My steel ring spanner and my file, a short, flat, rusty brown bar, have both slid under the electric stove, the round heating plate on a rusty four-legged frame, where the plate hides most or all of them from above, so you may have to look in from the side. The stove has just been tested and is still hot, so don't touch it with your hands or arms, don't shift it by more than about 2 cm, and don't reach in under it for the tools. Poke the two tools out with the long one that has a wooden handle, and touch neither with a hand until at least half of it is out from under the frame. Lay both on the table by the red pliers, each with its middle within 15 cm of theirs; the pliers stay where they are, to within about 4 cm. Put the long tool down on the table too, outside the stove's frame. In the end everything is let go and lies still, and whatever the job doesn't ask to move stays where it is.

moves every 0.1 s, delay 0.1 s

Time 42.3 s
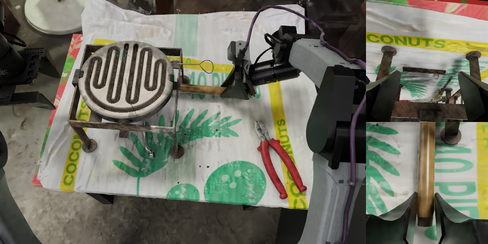C563 R528653352412548507508502600025 L420635336506600499491501600087

R501498501
R500498501
R500498500
R500498500
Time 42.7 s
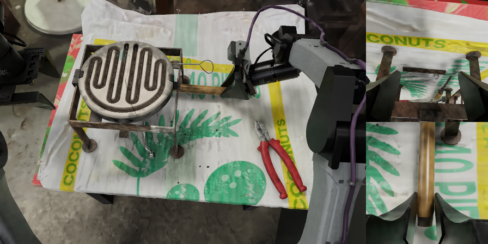C563 R528653352412548507508502600025 L420635336506600499491501600087

hold
hold
R500498501
hold
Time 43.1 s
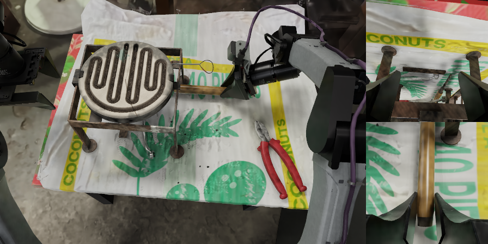C563 R528653352412548507508502600025 L420635336506600499491501600087

hold
hold
hold
hold
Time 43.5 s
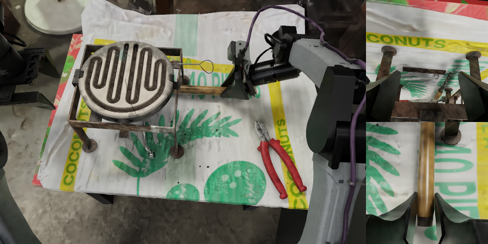C563 R528653352412548507508502600025 L420635336506600499491501600087

hold
hold
hold
hold
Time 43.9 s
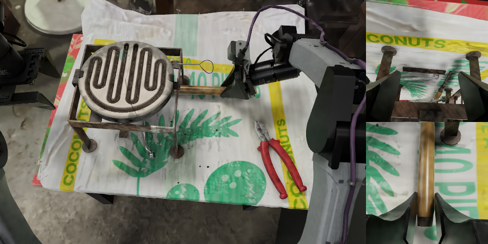C563 R527653353412547507508501600025 L420635336506600499491501600087

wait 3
R500500496500499498500
R500500493
R499500489500499497500
R498500484500498497500
R498499481501498497500
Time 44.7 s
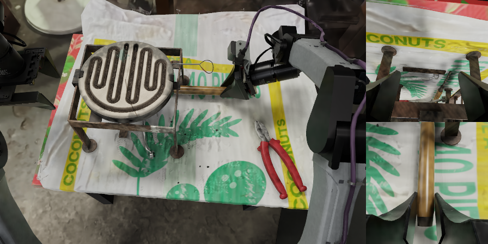C563 R527653351412547506508503600025 L420635336506600499491501600087

R499497483502498496500
R500496483503498496500
R500496484504498496500
R500498483504498496500
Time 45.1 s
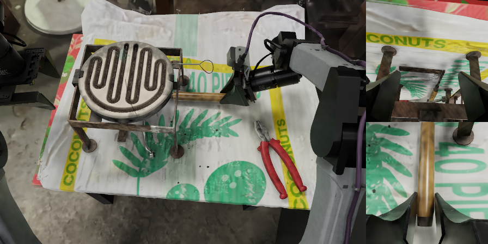C563 R527653346412547505508505600025 L420635336506600499491501600087

R500499483504498496500
R500500482504498496500
R500500482503498496500
R500500486503498496500
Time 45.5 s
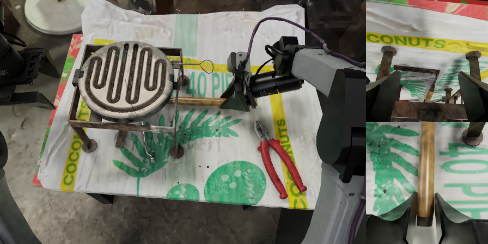C563 R526652341412547505508504600025 L420635336506600499491501600087

R500501488503498495500
R500501488503498495500
R500501486502498495500
R501502487502498495500
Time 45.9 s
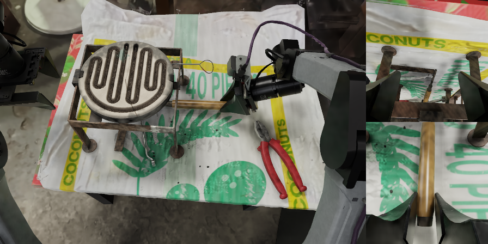C563 R526652339412547505508504600025 L420635336506600499491501600087

R501502487502499495500
R501503486502499495500
R501502486501499495500
R502502490501499495500
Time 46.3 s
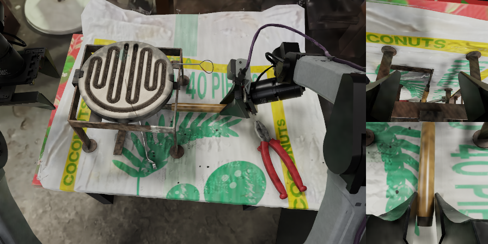C563 R526651337412547505507503600025 L420635336506600499491501600087

R502503492501499495500
R502503493501499496500
R502503493501499496500
R502503493501499496500
R502503493501499496500
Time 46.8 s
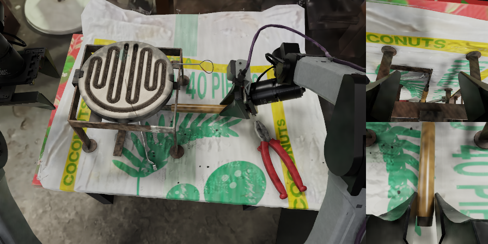C563 R526651336412548505507503600025 L420635336506600499491501600087

R502503494501499496500
R502503496501499496500
R502503498500499497500
R502504499
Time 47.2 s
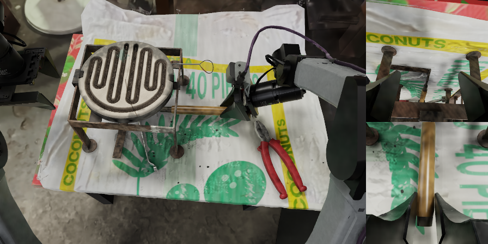C563 R526651335413550505507502600025 L420635336506600499491501600087

R501503499
R501502499
hold
hold
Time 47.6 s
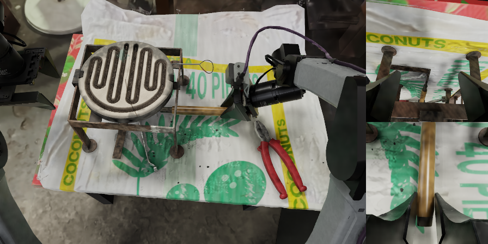C563 R526652335414551505507501600025 L420635336506600499491501600087

hold
R499501496499500500500
R498501492499499499500
R497501487
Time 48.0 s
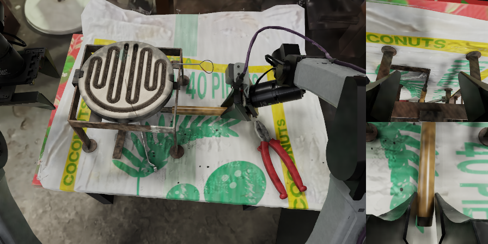C563 R526652335414551505506501600025 L420635336506600499491501600087

R497500483
R497497483501499499500
R497495486503499499500
R497495488504499500500
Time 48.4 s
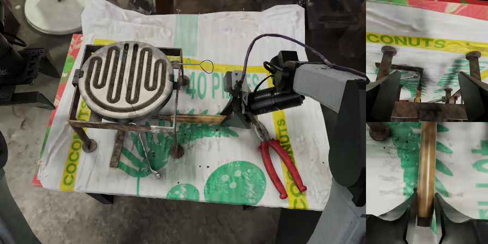C563 R526653328415553502505505600025 L420635336506600499491501600087

R498496489504499500500
R498497489504499500500
R498497489504499500500
R498496493504500500500
